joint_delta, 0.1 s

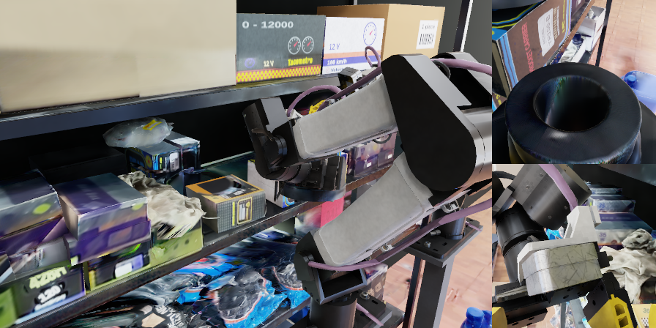R joints 12 45 21 17 -66 -12, 185 -7 241, 20 98 -5, 98 -20 9, 74. L joints -13 52 23 -10 54 28, 194 15 149, 26 -89 -37, -95 -31 8, 92. Camera -245 586 420, 70 -63 -34, -67 -74 0

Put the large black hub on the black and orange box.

R500513488456524494501 L502493522518556517484
